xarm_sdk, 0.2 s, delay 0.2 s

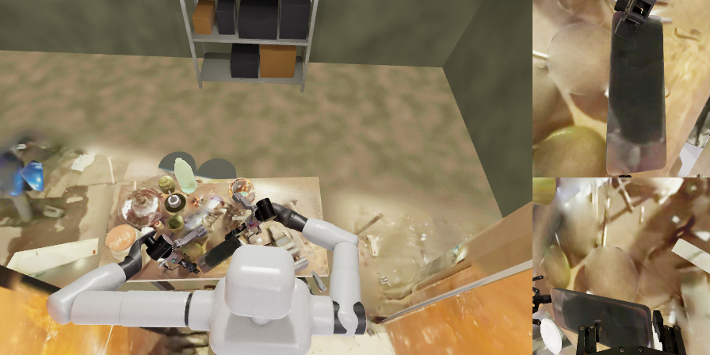R 360 144 33, -14 56 -81, 47 -69 -56, 59. L 226 298 13, 2 -33 -94, -73 -65 21, 0. Camera -120 -4 1319, 53 1 -85, 5 -100 2
right.set_servo_cartesian([359.7, 143.7, 32.8, -145.7, -9.5, 27.6])
right.set_gripper_position(715)
left.set_servo_cartesian([226.3, 298.2, 13.2, 167.3, -14.6, -44.7])
left.set_gripper_position(0)

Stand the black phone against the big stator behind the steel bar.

right.set_servo_cartesian([358.6, 145.9, 34.6, -145.5, -9.6, 27.7])
right.set_gripper_position(727)
left.set_servo_cartesian([227.3, 297.3, 11.2, 167.3, -14.6, -44.7])
